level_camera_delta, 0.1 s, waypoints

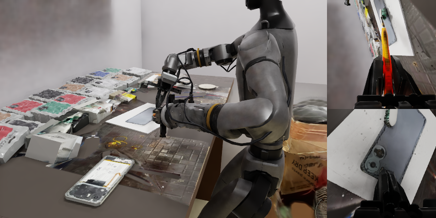R -18 322 948, -30 81 -50, -94 -35 0, 0. L -22 281 742, -47 32 83, 2 94 -35, 12. Camera 339, 0 33 94, 100 -1 0

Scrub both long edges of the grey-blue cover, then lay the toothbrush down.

R506510500501499497500 L510505525499509499488
